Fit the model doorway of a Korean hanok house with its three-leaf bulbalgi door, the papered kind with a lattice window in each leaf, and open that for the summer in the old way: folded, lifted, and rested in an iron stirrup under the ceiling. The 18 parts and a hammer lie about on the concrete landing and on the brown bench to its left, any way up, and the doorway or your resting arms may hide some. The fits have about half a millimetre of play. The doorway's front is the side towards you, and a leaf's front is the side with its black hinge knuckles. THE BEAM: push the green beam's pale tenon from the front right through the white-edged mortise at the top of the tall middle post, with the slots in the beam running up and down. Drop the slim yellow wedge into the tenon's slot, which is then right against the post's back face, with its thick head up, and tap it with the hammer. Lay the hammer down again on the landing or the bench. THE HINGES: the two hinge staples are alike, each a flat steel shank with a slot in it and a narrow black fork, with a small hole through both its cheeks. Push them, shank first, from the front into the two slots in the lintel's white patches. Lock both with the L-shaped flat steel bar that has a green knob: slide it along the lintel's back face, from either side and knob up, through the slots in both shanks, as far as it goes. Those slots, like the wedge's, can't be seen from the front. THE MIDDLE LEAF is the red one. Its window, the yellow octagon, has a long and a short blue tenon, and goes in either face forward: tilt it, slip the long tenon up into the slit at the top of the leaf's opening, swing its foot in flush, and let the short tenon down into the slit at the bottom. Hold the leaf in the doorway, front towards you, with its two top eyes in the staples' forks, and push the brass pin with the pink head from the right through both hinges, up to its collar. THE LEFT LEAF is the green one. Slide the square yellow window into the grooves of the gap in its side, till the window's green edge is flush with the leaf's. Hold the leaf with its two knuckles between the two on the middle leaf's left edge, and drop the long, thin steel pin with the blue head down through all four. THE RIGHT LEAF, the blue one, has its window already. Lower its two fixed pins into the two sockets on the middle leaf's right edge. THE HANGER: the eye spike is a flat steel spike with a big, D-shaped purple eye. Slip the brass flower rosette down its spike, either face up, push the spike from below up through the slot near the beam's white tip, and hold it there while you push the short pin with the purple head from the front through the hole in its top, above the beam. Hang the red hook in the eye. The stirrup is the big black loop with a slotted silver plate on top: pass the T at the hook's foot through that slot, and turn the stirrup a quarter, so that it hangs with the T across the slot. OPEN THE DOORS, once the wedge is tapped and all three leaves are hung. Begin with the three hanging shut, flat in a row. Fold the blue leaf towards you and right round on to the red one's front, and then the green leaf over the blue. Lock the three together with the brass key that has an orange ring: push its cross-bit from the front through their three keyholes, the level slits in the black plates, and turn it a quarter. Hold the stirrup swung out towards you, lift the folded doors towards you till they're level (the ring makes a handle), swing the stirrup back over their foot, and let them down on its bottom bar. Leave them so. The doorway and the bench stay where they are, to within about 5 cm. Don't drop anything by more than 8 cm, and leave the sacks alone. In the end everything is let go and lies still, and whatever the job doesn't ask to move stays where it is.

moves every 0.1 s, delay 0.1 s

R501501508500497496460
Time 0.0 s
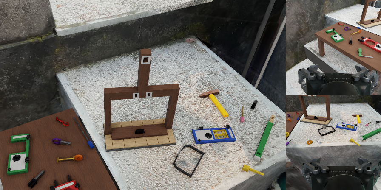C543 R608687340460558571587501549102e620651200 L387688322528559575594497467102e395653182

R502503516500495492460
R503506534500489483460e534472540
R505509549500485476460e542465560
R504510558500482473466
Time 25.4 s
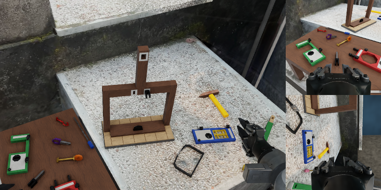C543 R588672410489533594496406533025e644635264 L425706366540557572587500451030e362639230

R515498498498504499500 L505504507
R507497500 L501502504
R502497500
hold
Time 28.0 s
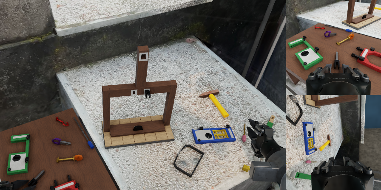C543 R594671409494536593496407536025e644636262 L430716375540557572587500451030e359635246

L500504500
L501504501
L501503501
L500504500
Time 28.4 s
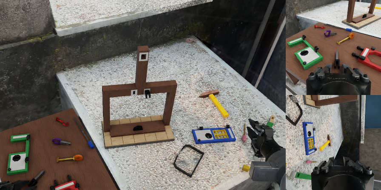C543 R594671409494536593496407536025e644636262 L430717375540557572587500451030e359635248

L500504500
L500505500
L500505499
L500500500500500500500
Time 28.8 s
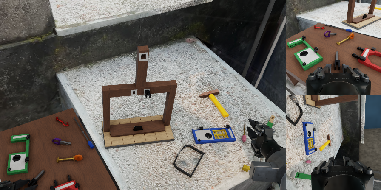C543 R594671409494536593496407536025e644636262 L431717376541556572587500451030e359635249

hold
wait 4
L500500500500500500470
L500500500500500500470
L500500500500500500482
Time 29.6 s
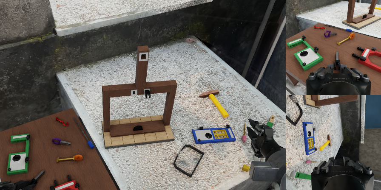C543 R594671409494536593496407536025e644636262 L431717376541556572587500451017e359635249

L500500500500500500487
L500500500500500500487
L500500500500500500487
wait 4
L500492500
L500484500
L504473503
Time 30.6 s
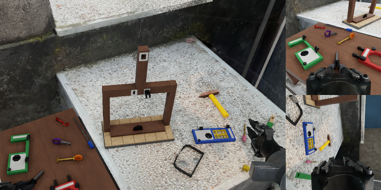C543 R594671409494536593496407536025e644636262 L430716375540557572587500451015e359635248

L508467505501499500490
L521470512501495500490
L532475517501493500490
L546476520501493500490
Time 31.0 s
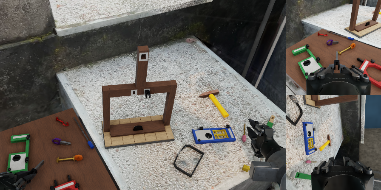C543 R594671409494536593496407536025e644636262 L434706379535557574591500458015e360635251

L547475523501491500490
L552473524501490500490
L552472526501489500490
L554471527501490500490
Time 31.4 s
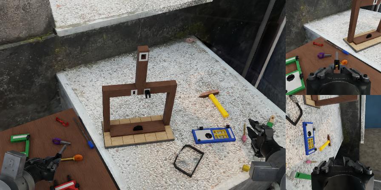C543 R594671409494536593496407536025e644636262 L452697388522558579596500473015e365629276

L553471528501489500490
L551470531502488500490
L551470531501488500490
L550471532501487500490
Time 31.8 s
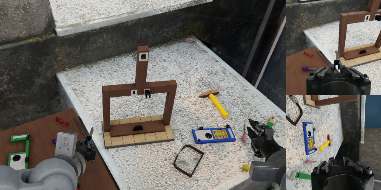C543 R594671409494536593496407536025e644636262 L474687398508558581600500490015e383622308

L550469533502487500490
L548472531501487499490
L545472531501487499490e572474531
L536476527501489499490e563471519
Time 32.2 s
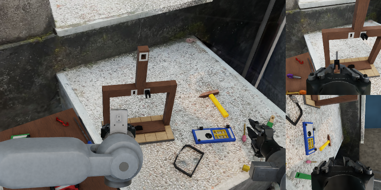C543 R594671409494536593496407536025e644636262 L496677408493558581600501508015e411616327

L527478524502490500490
L515487517501493500490
L511491511500496499490e523485501
L503495505e512486498
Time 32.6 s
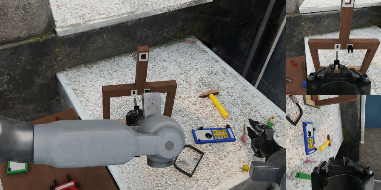C543 R594671409494536593496407536025e644636262 L506671415484558580598500519015e430609332

L502494504
L500499502
hold
hold
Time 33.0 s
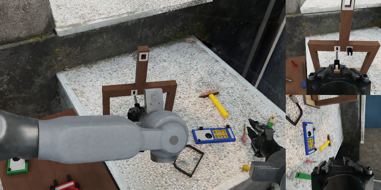C543 R594671409494536593496407536025e644636262 L507670416483558580598500521015e433606332

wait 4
L499500504501500500490
L498501508502499500490
L497501508
L498501507e504492498
L498499504e503491498
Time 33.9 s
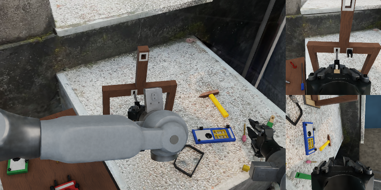C543 R594671409494536593496407536025e644636262 L507670419483557580598499521015e433606332

L498497502
hold
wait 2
L500499500498500500490
L501498500497501499490
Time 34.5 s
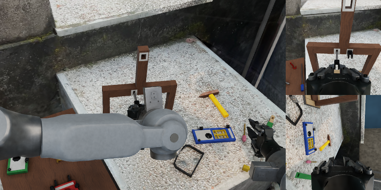C543 R594671409494536593496407536025e644636262 L506670419482557580598500522015e434604331

L501497502
L498498504
L498500505
L498500504
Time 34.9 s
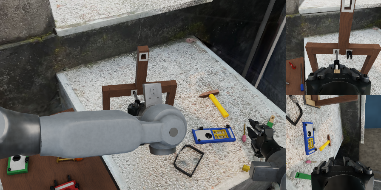C543 R594671409494536593496407536025e644636262 L507669420484559579598499520015e434604331

L500500500
L500500500
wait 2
L500500498
L501500496
L501500495
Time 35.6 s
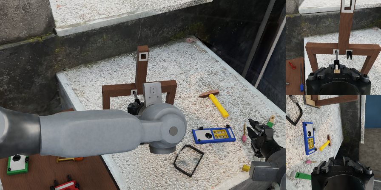C543 R594671409494536593496407536025e644636262 L507669420484559579598499521015e434604331

L502500495
L502500497
L501499498
hold
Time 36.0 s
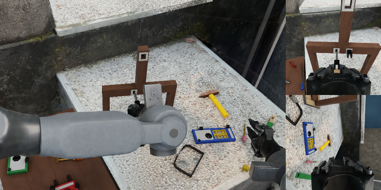C543 R594671409494536593496407536025e644636262 L507670419484559579598499521015e434604331

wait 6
L498500501501500500490
L497500501502500500490
L497501503
L498501504
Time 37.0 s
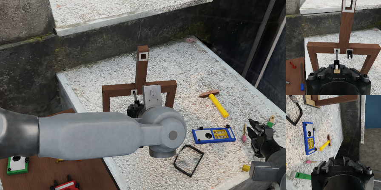C543 R594671409494536593496407536025e644636262 L506669419484558580598499521015e433604331

L498501506
L497501507
L498501505
L499501504
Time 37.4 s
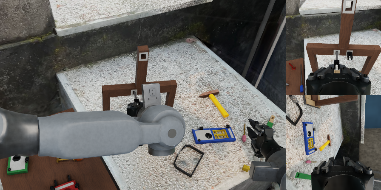C543 R594671409494536593496407536025e644636262 L506669421484557580598499521015e433604331

L499501505
L498501506
L498501506
L499501504
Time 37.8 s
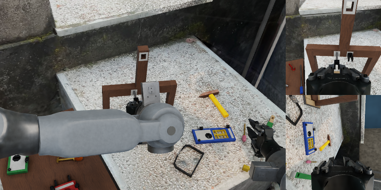C543 R594671409494536593496407536025e644636262 L506669422484558580598499521015e433605331

L499501502
L500501502
hold
hold
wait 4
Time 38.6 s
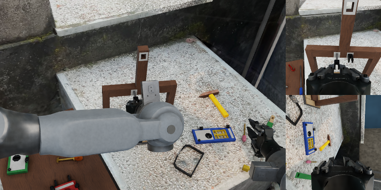C543 R594671409494536593496407536025e644636262 L506669423484557580598499521015e433605331

hold
L500500502
L499500503
L498500508
L497500512
L497499513
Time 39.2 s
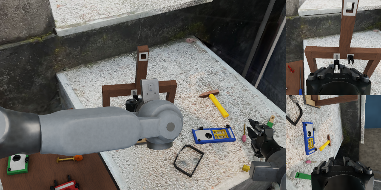C543 R594671409494536593496407536025e644636262 L505669425484557580598499521015e434605331

L497499513
L497499510
L498499507
L499499503
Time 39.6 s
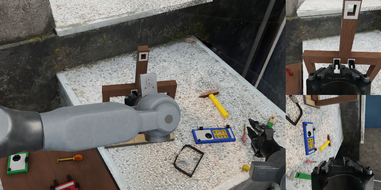C543 R594671409494536593496407536025e644636262 L504669430484558580598499520015e434606332

L499499502
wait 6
L499499502500500500514
L499499502500500500514
L499499501501500499511
